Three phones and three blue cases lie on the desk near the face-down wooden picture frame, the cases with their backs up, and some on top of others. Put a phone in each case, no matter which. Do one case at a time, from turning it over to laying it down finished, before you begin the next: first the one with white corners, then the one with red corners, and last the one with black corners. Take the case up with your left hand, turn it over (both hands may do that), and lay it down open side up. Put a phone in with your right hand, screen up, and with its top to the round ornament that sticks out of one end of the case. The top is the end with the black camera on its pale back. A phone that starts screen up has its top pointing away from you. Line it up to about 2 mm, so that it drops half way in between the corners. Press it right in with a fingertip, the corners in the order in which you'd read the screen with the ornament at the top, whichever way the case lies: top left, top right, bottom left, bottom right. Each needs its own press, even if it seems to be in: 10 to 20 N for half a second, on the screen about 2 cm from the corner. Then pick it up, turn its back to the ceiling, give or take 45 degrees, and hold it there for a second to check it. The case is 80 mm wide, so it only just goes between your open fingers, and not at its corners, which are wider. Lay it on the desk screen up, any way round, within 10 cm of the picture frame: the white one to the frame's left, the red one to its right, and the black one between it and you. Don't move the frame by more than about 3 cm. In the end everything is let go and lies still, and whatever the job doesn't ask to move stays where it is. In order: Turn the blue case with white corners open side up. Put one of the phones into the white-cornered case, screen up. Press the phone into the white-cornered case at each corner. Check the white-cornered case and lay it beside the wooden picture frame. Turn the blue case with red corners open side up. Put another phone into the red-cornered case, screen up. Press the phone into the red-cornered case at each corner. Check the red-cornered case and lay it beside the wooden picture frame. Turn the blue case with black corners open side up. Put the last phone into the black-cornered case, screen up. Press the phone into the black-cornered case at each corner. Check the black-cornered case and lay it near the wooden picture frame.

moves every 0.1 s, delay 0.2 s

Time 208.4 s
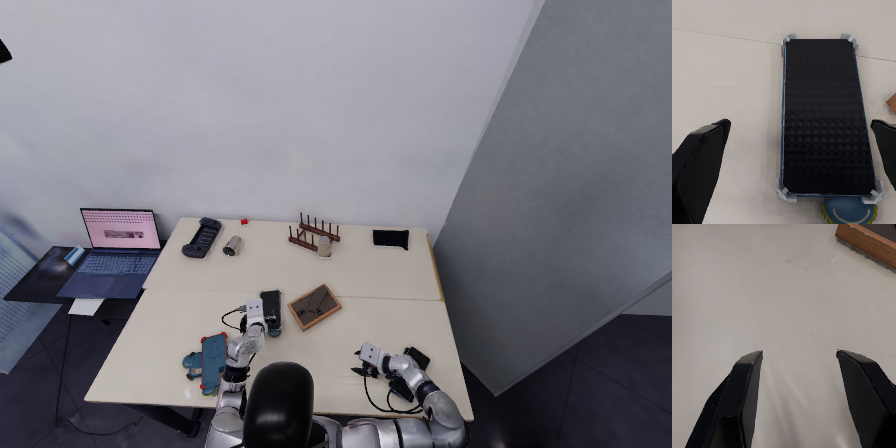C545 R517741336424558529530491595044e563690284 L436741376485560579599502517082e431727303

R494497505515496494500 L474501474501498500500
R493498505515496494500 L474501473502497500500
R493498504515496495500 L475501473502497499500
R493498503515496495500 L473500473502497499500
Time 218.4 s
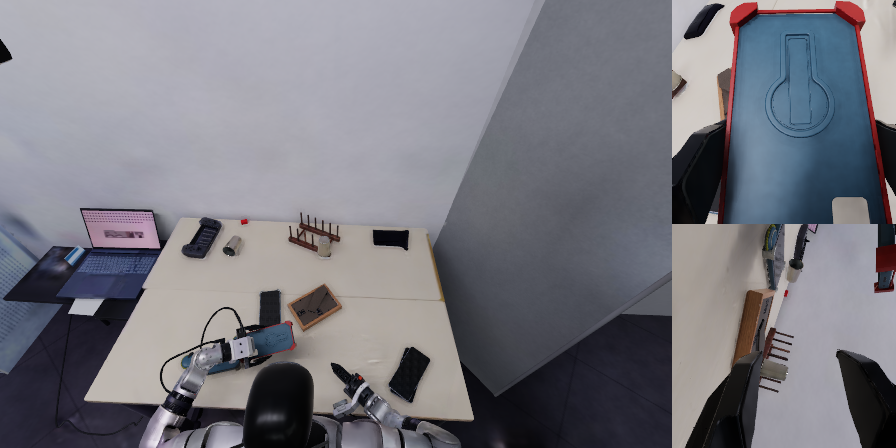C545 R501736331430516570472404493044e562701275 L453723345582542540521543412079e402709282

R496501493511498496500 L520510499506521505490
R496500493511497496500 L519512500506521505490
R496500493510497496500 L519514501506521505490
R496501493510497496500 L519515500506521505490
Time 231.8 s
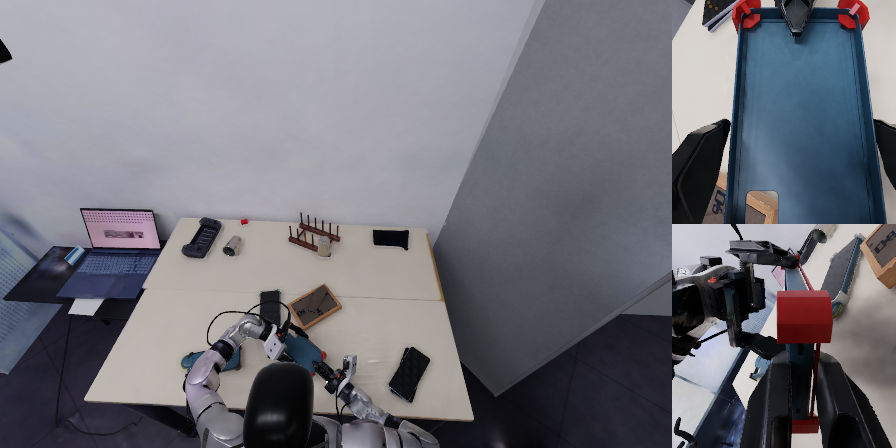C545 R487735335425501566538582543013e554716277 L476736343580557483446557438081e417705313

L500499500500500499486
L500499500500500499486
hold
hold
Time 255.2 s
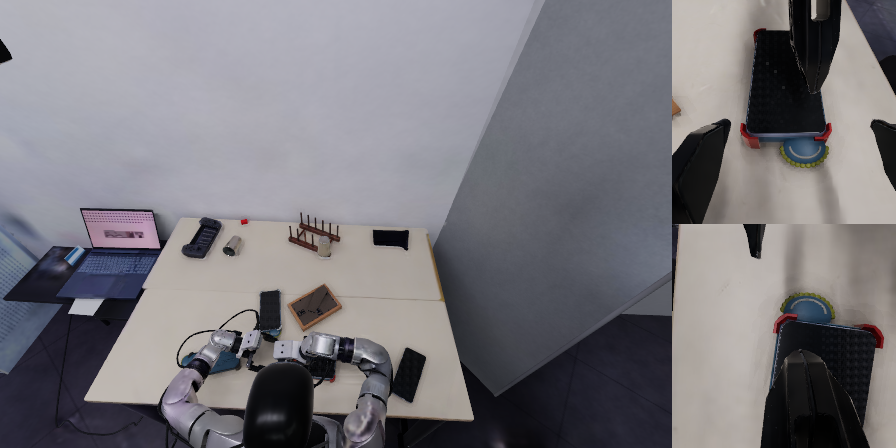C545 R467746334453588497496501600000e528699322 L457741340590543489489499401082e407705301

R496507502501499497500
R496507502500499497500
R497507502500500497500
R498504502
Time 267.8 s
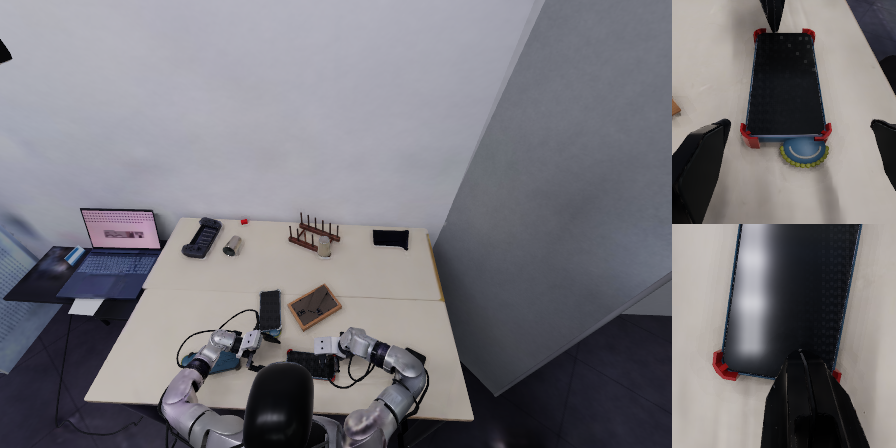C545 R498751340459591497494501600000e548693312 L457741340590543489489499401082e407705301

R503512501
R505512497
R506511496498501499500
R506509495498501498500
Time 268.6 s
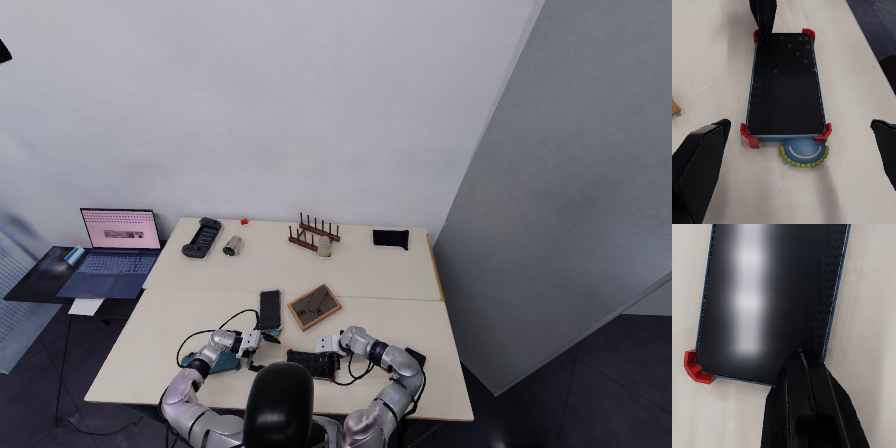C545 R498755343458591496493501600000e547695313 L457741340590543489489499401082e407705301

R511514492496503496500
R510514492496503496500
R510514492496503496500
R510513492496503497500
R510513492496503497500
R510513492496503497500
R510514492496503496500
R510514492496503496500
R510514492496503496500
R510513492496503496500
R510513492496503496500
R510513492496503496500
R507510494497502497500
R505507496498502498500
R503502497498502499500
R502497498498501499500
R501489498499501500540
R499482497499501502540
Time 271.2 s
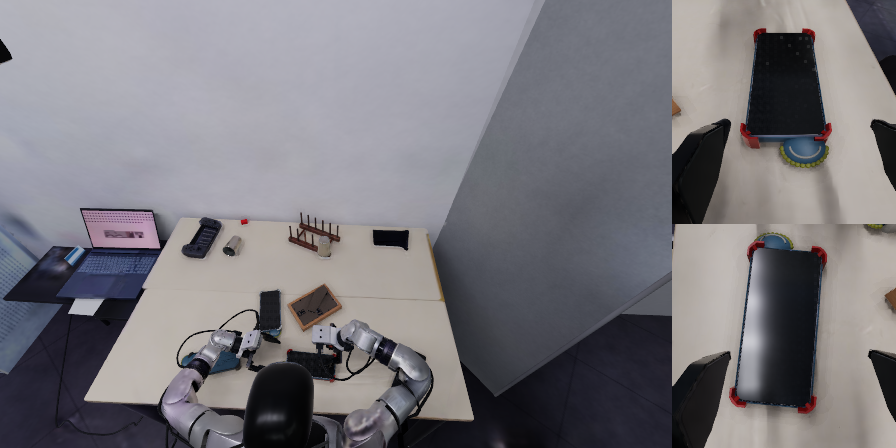C545 R490735341440580501502500600082e550690311 L457741340590543489489499401082e407705301

R483519497500504512500
R489515500501503509500
R494514500501502506500e499518494
R496513499500502504500
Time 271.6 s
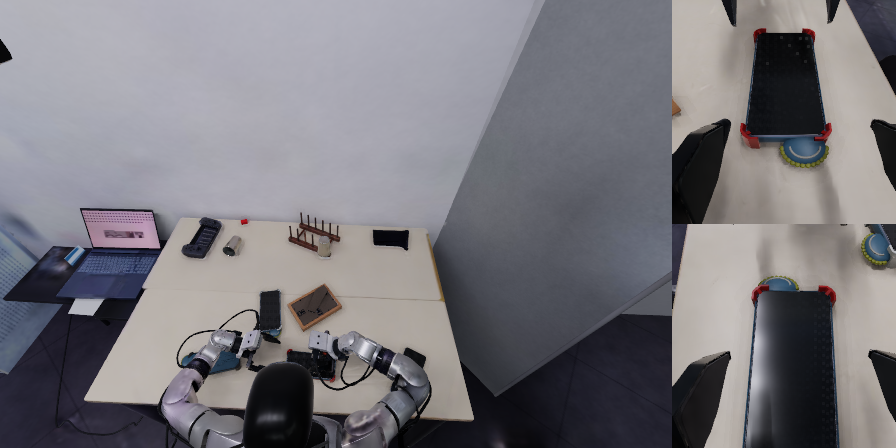C545 R482740339426567505507501600082e550698308 L457741340590543489489499401082e407705301

R497511500500502503500
R497509501501502503500
R498509499500501503500
R498509498
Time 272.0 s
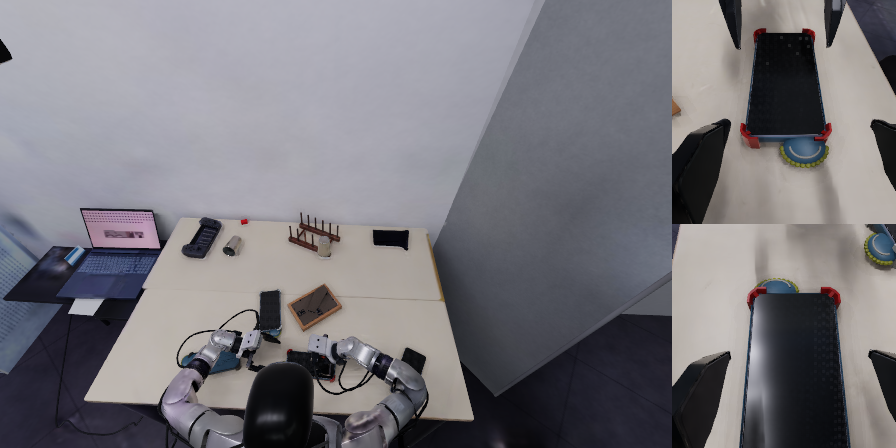C545 R480744339423563507509501600082e550703307 L457741340590543489489499401082e407705301

R498510497499501502500
R498510496
R499507497
R500504497
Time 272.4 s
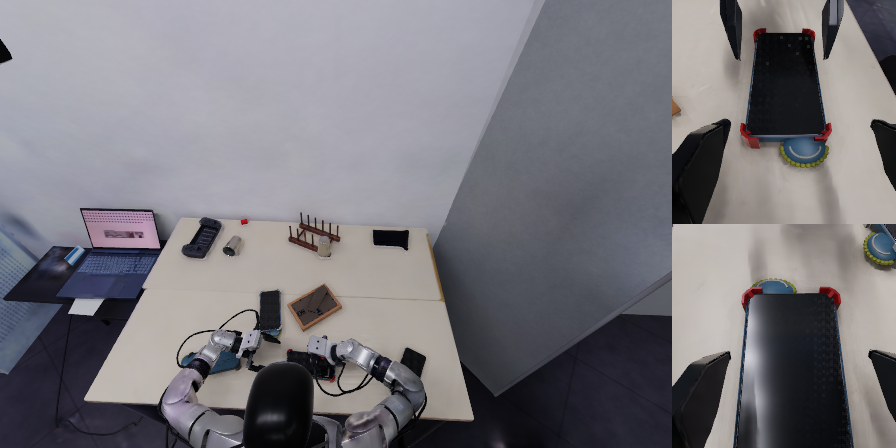C545 R479747340421561508510500599082e549705306 L457741340590543489489499401082e407705301

R500503497
R500503497
R501503496
R501502496
R500501497
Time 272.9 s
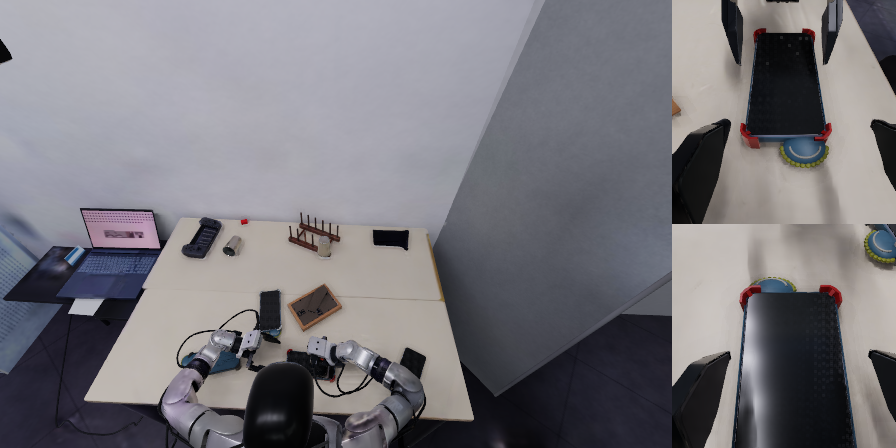C545 R479748340421561508511500599082e549706306 L457741340590543489489499401082e407705301

R500500498
hold
hold
hold
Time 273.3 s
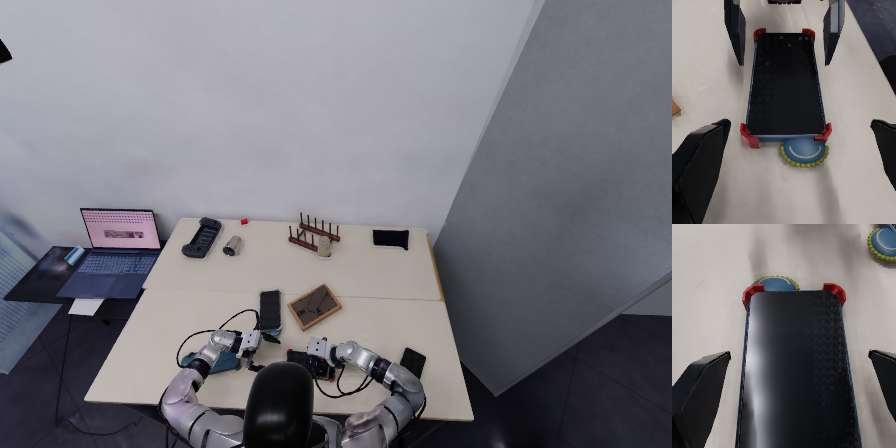C545 R479748339421561508511501599082e549706306 L457741340590543489489499401082e407705301

hold
R501502499503501498500
R501503498506501495500
R501504498510501491500
R501505498512501489500
R500506499510501491500
R500507500507500494500
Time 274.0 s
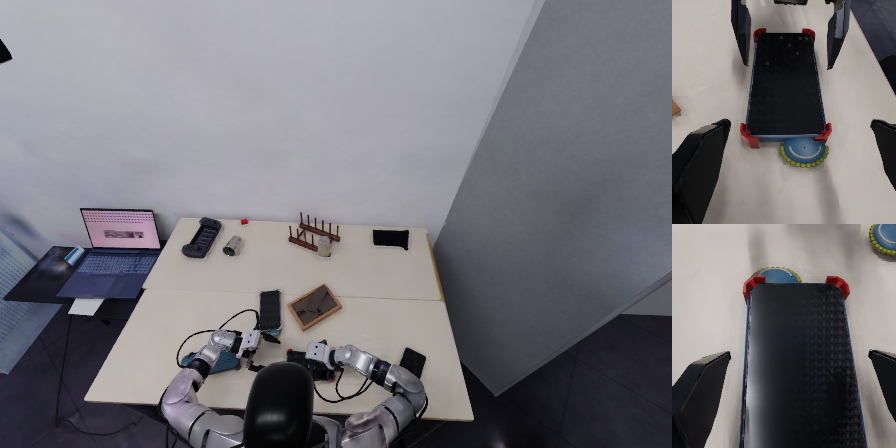C545 R479749338425565513512493599082e549706306 L457741340590543489489499401082e407705301

R500506502505500496500
R499506501503499498500
R499507501
R499508501
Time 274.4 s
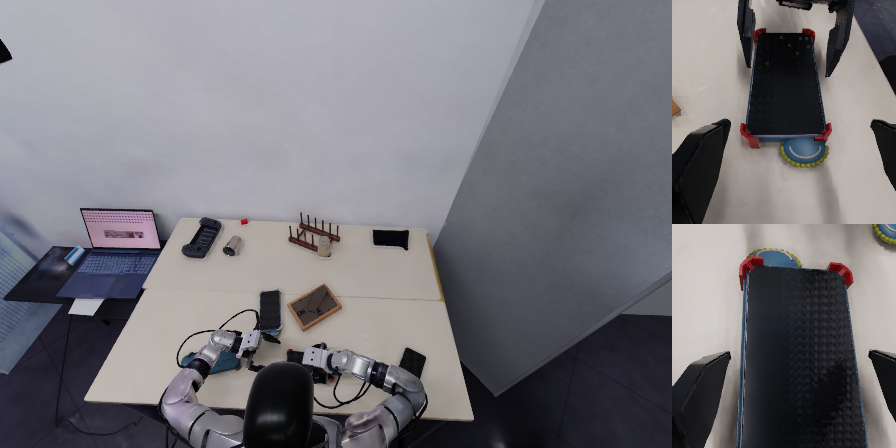C545 R480752338430569519512485598082e549706306 L457741340590543489489499401082e407705301

R499508502
R499506503
R499504504
R499503504
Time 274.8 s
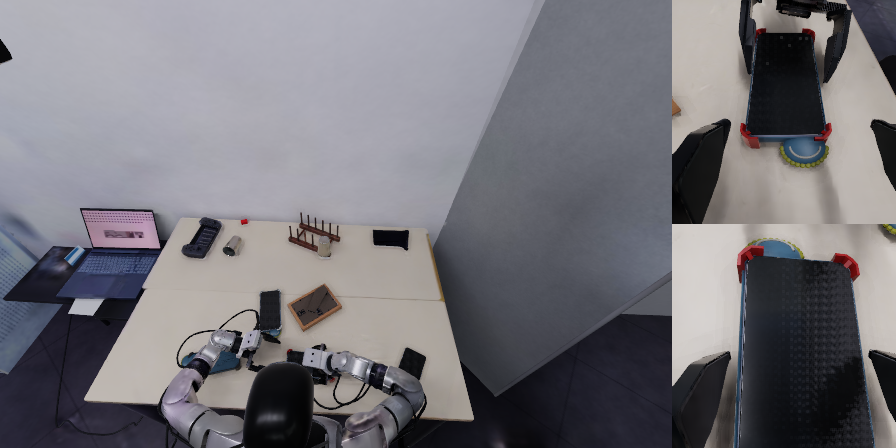C545 R480754338431569519512485598082e549707306 L457741340590543489489499401082e407705301

R499503503497500501500
R499503503494499501500
R498503503492500501500
R498501504491500502500
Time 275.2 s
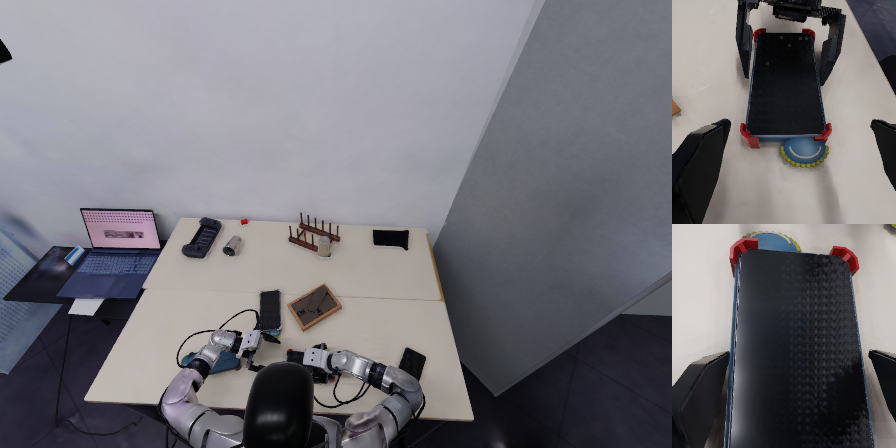C545 R480756339431570518512487598082e548708306 L457741340590543489489499401082e407705301

R498502503491500502500
R499503504491500502500
R498502503494500501500
R498499504
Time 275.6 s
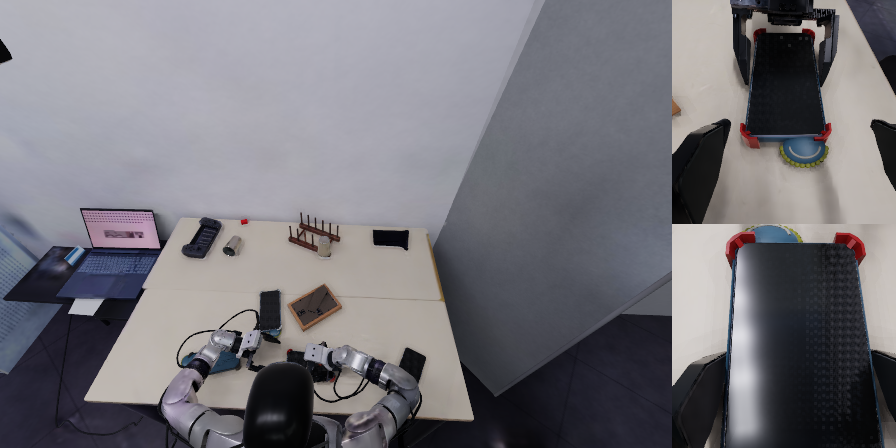C545 R480758339430571510512498599082e546708307 L457741340590543489489499401082e407705301

R498498503
R498498503
R498498503
R498498503
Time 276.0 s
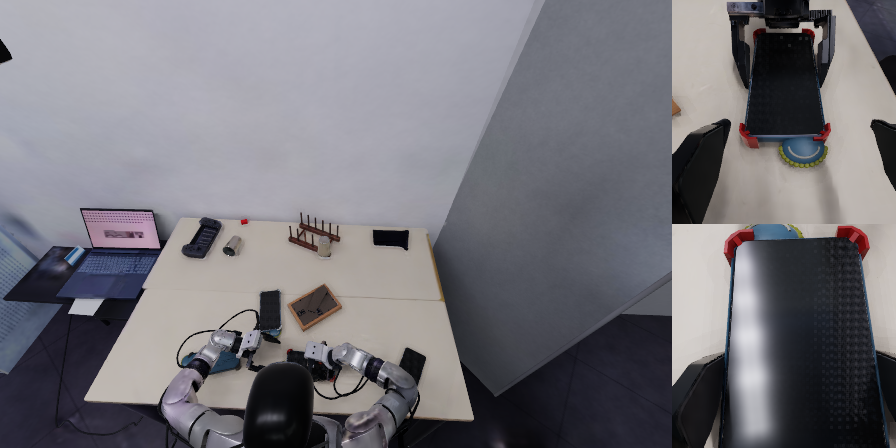C545 R480758339430571506512503599082e545709308 L457741340590543489489499401082e407705301

R499498502
R499498501
R499498501
hold
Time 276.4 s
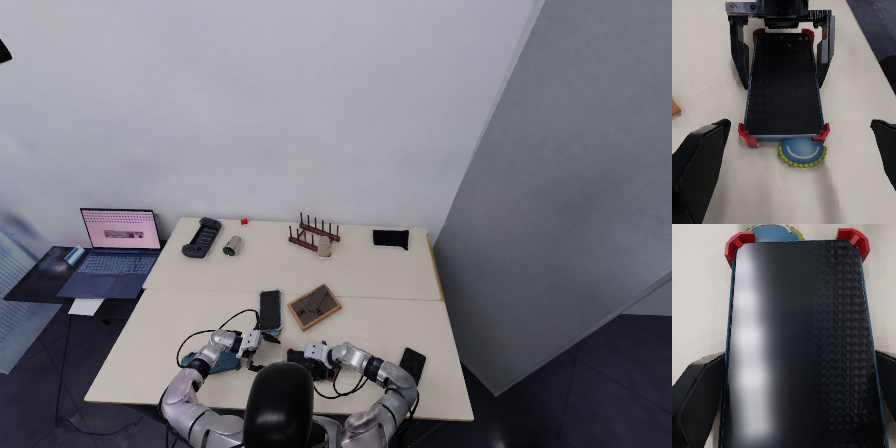C545 R480758340430571506512502599082e545709308 L457741340590543489489499401082e407705301

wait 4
R500499500
R500499500500500500482
R500499500500500500482
R501500500500500500486
R500500500500500500486
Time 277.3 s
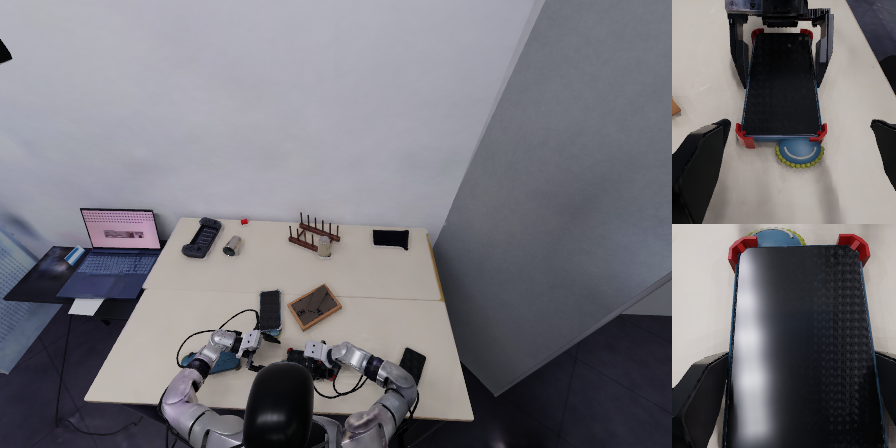C545 R479757340429570507512502599080e545708309 L457741340590543489489499401082e407705301

R500500500500500500486
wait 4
R500494500
R501488500
R501480500502500502490
R500475501504501503490
R502474503508503506490
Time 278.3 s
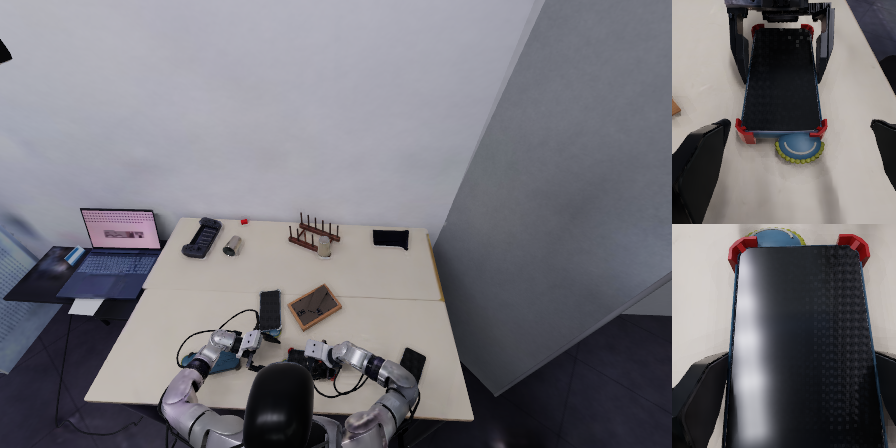C545 R480756340430571507512502599080e546707308 L457741340590543489489499401082e407705301

R505474504511505508490
R508474505516506510490
R508473505518507511490
R508472508520507512490
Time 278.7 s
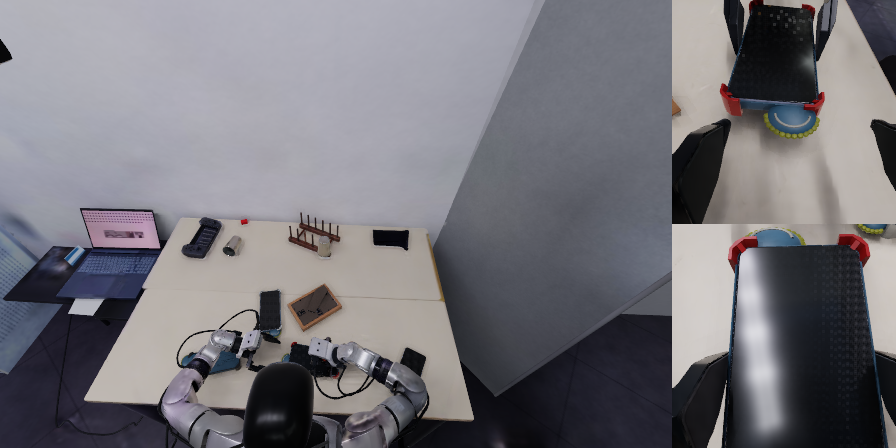C545 R483748341428567517518494598080e551704305 L457741340590543489489499401082e407705301

R508472511521507512490
R508471513522507512490
R508471514522507512490
R508471516522507512490
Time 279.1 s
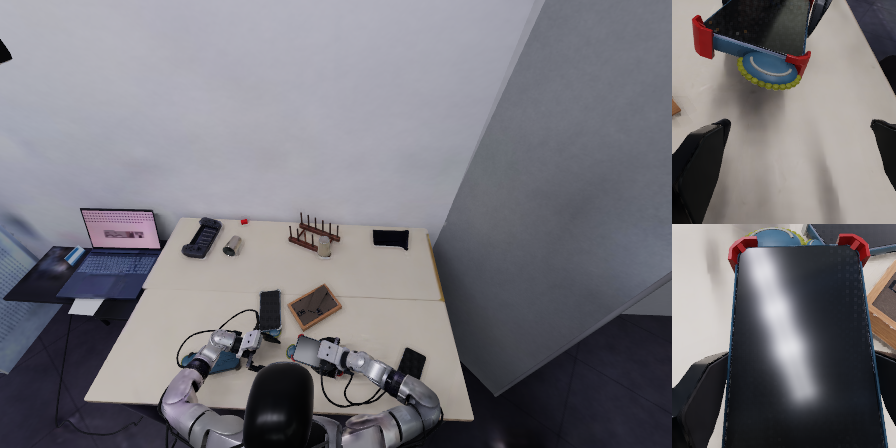C545 R488741343423552537530477593080e556703296 L457741340590543489489499401082e407705301

R509472517521507511490
R511474519521508511490
R511474520521508511490
R511474521521509511490
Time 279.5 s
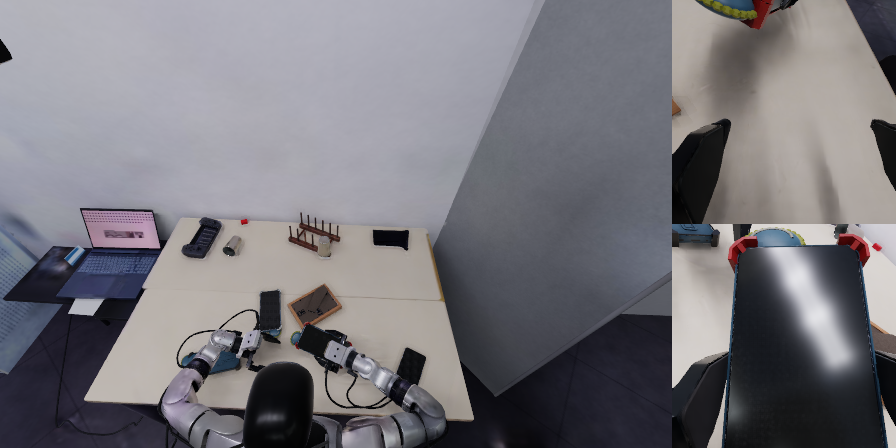C545 R491733348423532555542461582080e558704291 L457741340590543489489499401082e407705301

R511474522520509511490
R510475523520509511490
R511475524520508510490
R511476526520508510490
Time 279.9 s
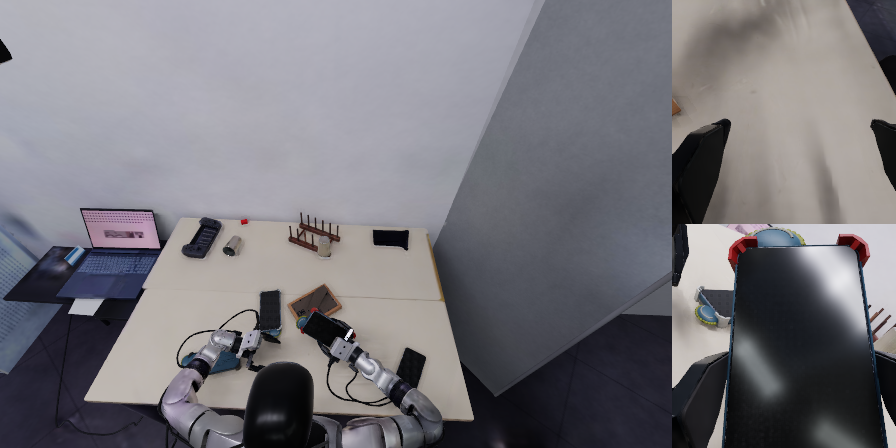C545 R495725356427508568556450566080e556709291 L457741340590543489489499401082e407705301

R510475528520509510490e480521511
R509475529520509510490e477520515
R511476529519509509490
R510479525517508508490
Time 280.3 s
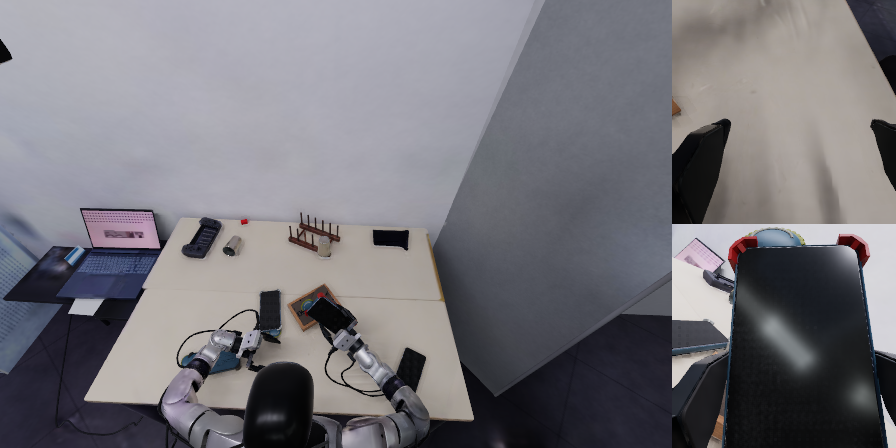C545 R497718366435483574569445548080e550715294 L457741340590543489489499401082e407705301

R509483520514506507490
R505490511522512487490
R503495503530519469490
R499499498535523456490
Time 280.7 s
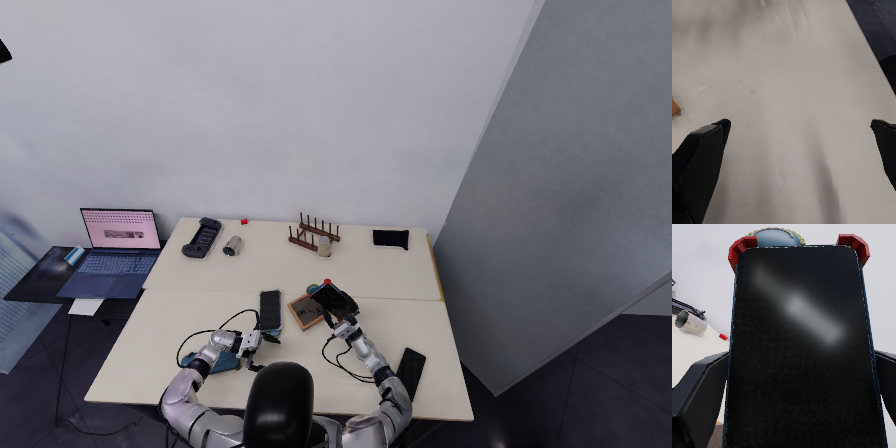C545 R501711375445464575577442528080e543719300 L457741340590543489489499401082e407705301

R498496498536524454490
R498496498537525453490
R499496498538525453490
R498496497538525453490
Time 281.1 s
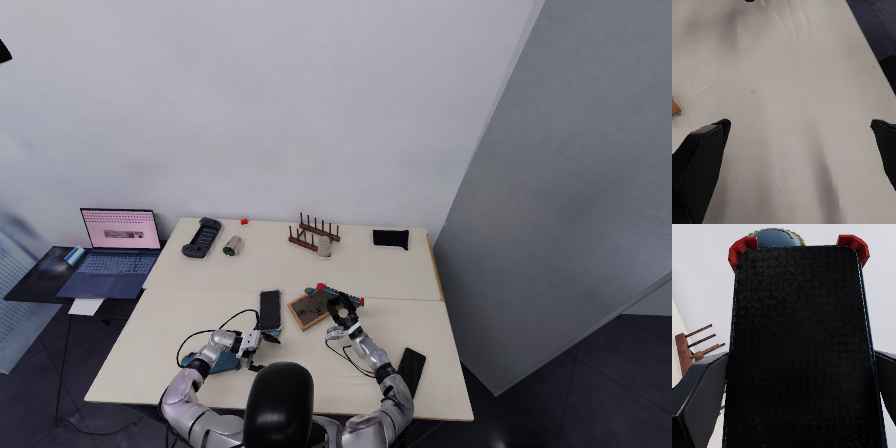C545 R501711376446463575539410483080e544718301 L457741340590543489489499401082e407705301

R499496497538525453490
R499496497538525453490
R498496497538525453490
R497495497526516469490
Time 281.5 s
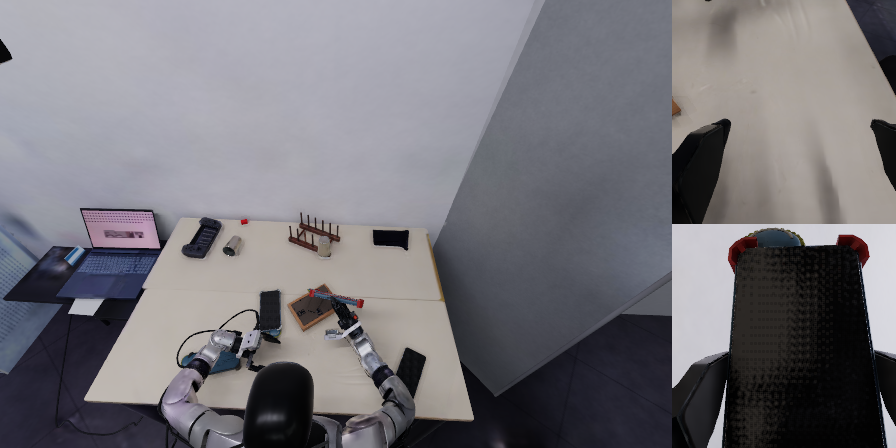C545 R501711376446462575476421444080e544718300 L457741340590543489489499401082e407705301

R497495497514507485490
R497496497505501496490
R498496498503500499490
R498496498503499499490
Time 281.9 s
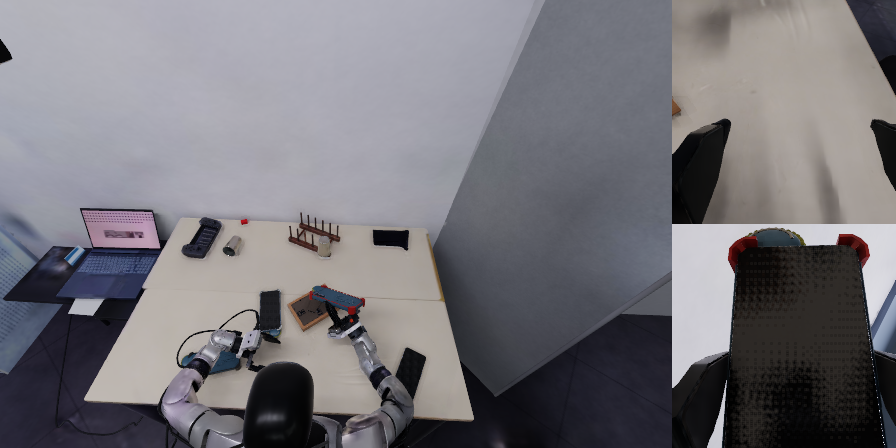C545 R501711376446462575443450434080e544718301 L457741340590543489489499401082e407705301

R498496498503499499490
R498497498
R499498499
hold
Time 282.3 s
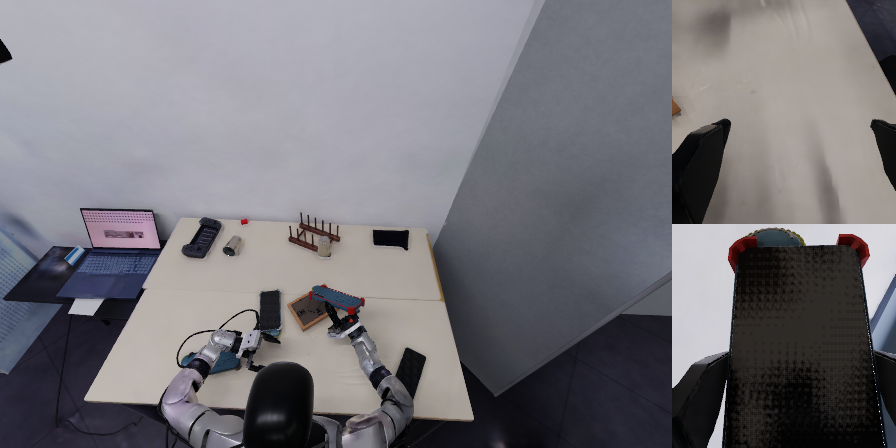C545 R501711375446461574443452433080e544718301 L457741340590543489489499401082e407705301

hold
hold
hold
hold
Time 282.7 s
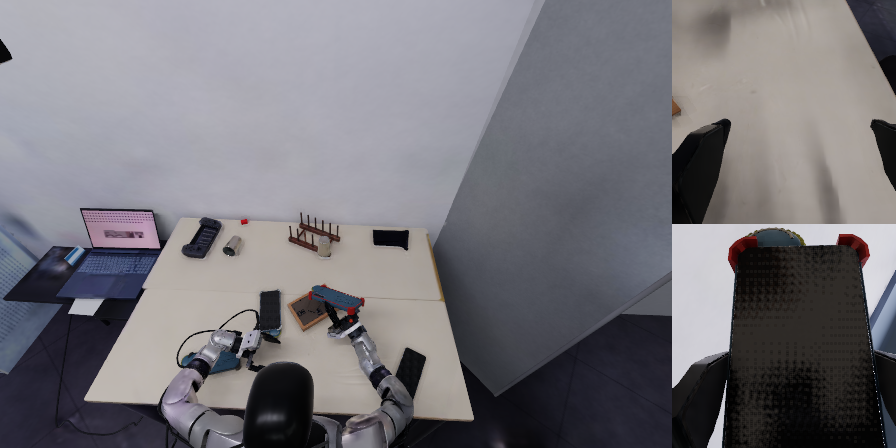C545 R501710375445461574443453433080e544718301 L457741340590543489489499401082e407705301

hold
hold
hold
hold
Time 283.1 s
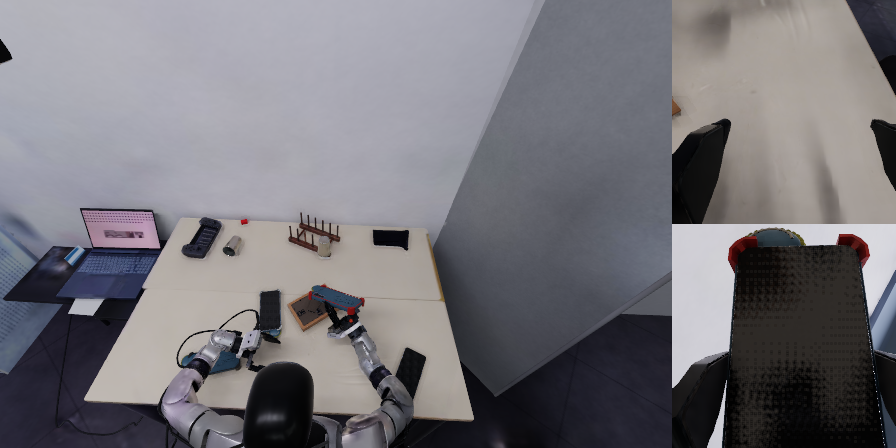C545 R501710375445461574443453433080e544718301 L457741340590543489489499401082e407705301

hold
hold
hold
R500500500487491517490
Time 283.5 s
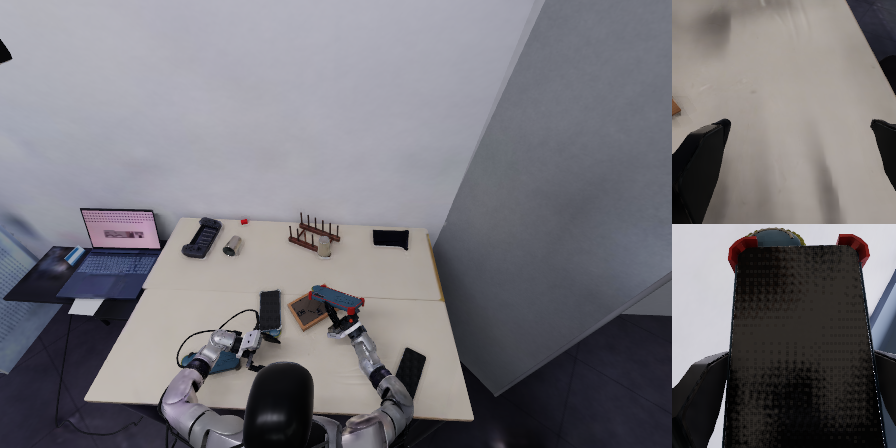C545 R501710375445461574443453433080e544718301 L457741340590543489489499401082e407705301

R500500500475482533490
R502500501466476545490
R502500501464475547490
R502500500463474549490
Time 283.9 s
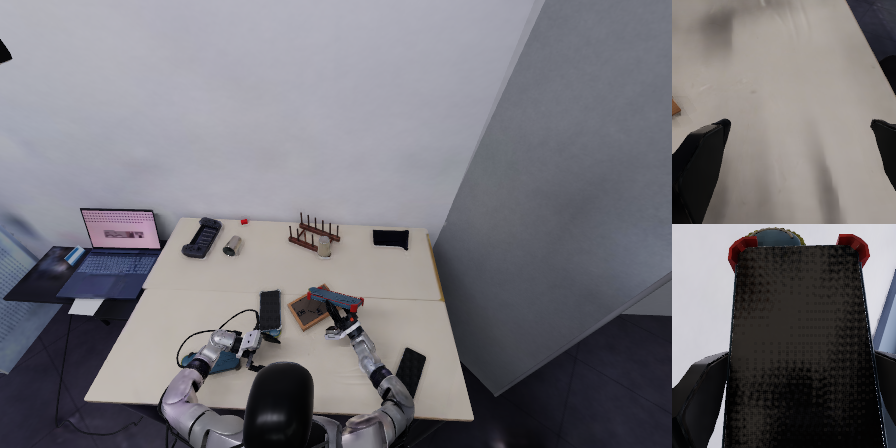C545 R500710375445461574464431437080e544717301 L457741340590543489489499401082e407705301

R502499499464474549490
R503499499464474550490
R502497499464474550490
R501495499465473551490
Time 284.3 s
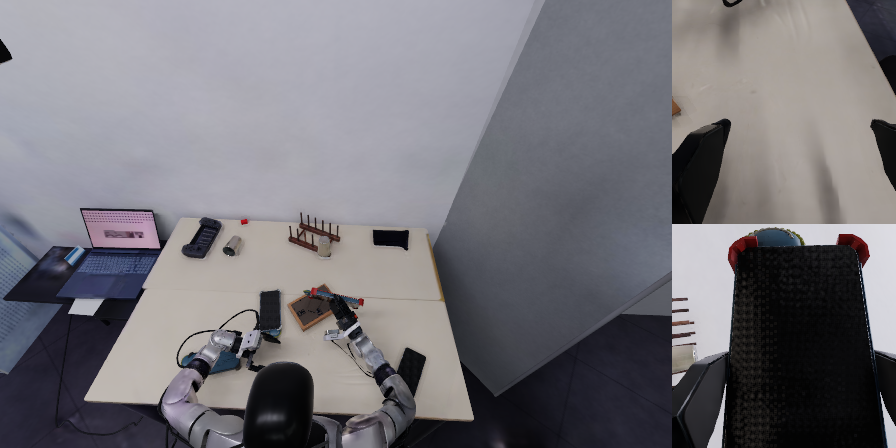C545 R500711376445463574525407472080e545717301 L457741340590543489489499401082e407705301

R502493498465473551490
R507497500475486536490
R509501501483497521490
R510510503485505510490
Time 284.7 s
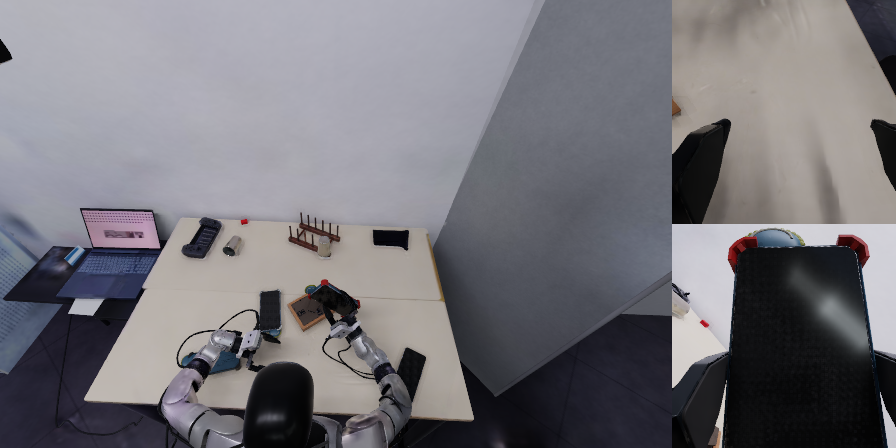C545 R500712376445464575572435522080e543718302 L457741340590543489489499401082e407705301

R512514505483507508490
R513516506482509508490
R513516506481509508490
R513516506481509508490
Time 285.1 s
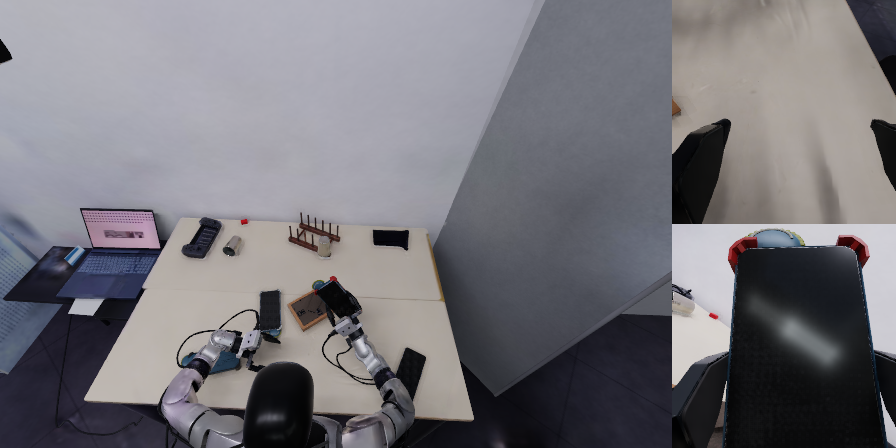C545 R504716378454474585582450529080e545719299 L457741340590543489489499401082e407705301

R514517506481509508490
R514517507482510508490
R514517507482510507490
R515517507481510507490
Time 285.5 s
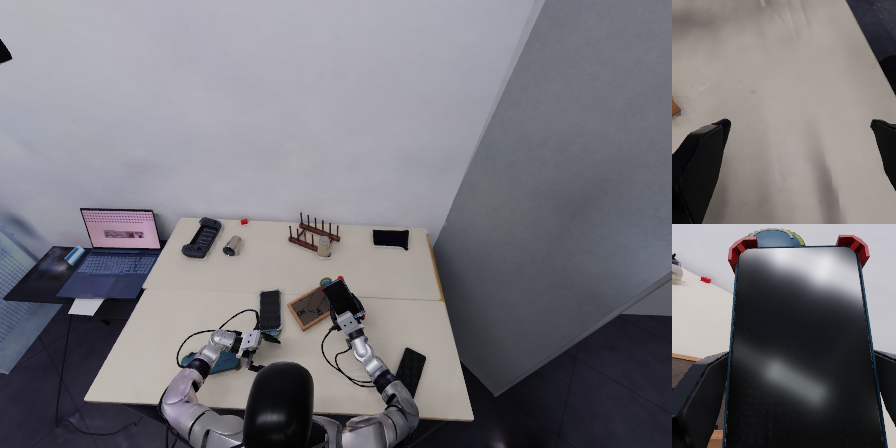C545 R509723381466493594588463530080e546718297 L457741340590543489489499401082e407705301

R514515507482510507490
R514514507482510507490
R513515507482510507490
R513515507482510507490e494500508
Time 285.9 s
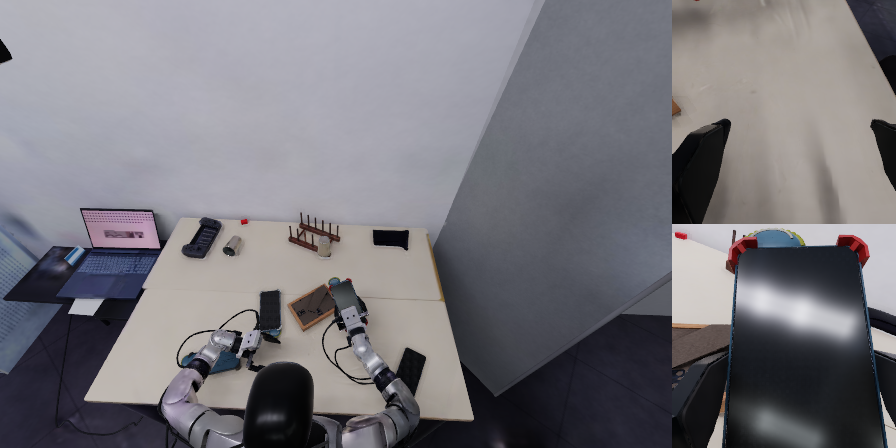C545 R514730383478514597593475525080e547717298 L457741340590543489489499401082e407705301

R514515507482511507490
R515517508482511507490
R516517508482511507490
R514518507482511507490
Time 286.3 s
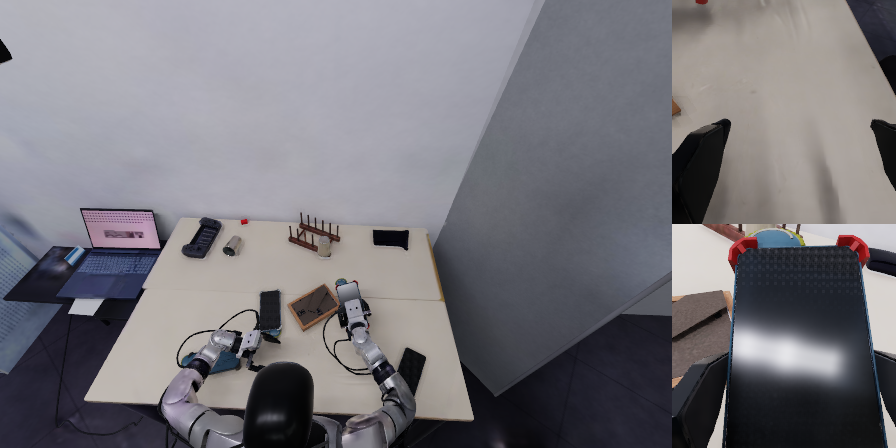C545 R519736385489536593597485518080e545716302 L457741340590543489489499401082e407705301

R514519507482511507490
R513520507481511507490
R514520507481511507490
R512521505484509507490
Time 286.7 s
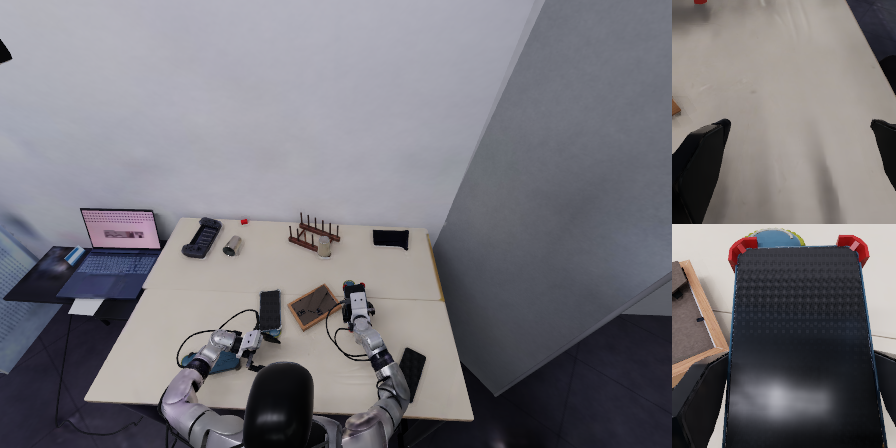C545 R524743388498555583599493508080e541713308 L457741340590543489489499401082e407705301

R510523504487508506490
R505516502493505504490
R502513502497503502490
R500511503
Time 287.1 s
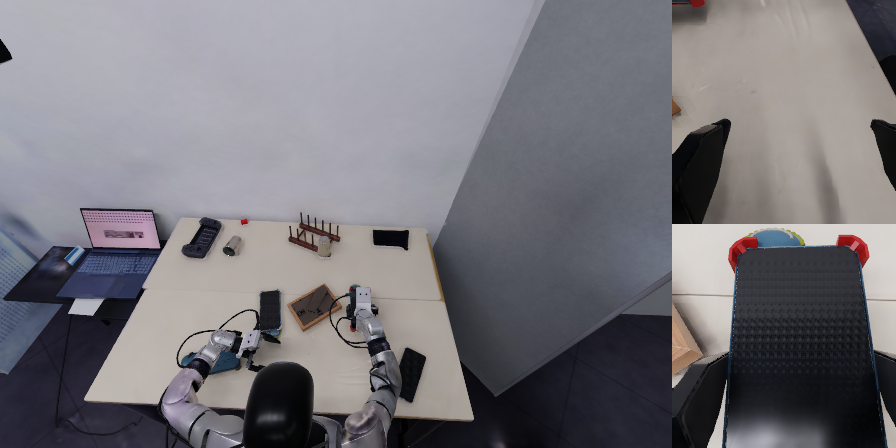C545 R528750389503570571600499497080e537710314 L457741340590543489489499401082e407705301

R499510504501500501490
R499506505
R499502505
R498501505
